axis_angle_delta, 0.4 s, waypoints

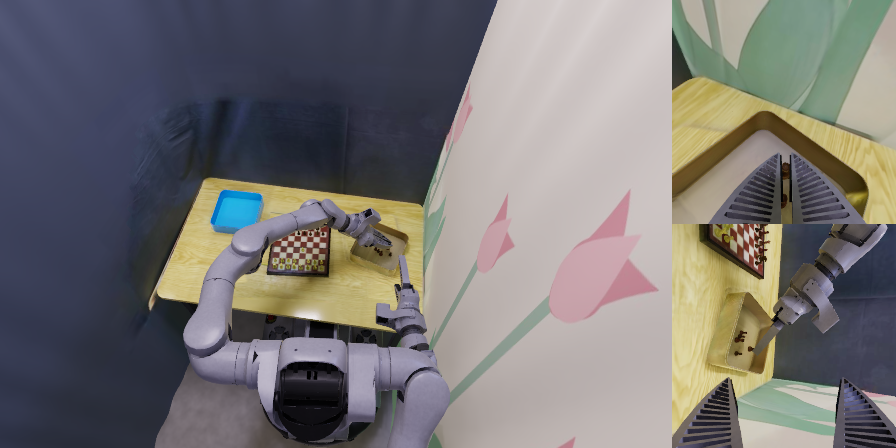R 369 -254 213, 94 2 -34, 34 2 94, 119. L 562 -248 69, 6 -74 -67, -96 -22 17, 9. Camera -187 -29 1333, 55 -1 -83, 2 -100 3

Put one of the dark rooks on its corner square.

left position: 4.2 11.8 3.4; rotation: 0.15 -0.52 0.84 4.1; gripper: 0.4
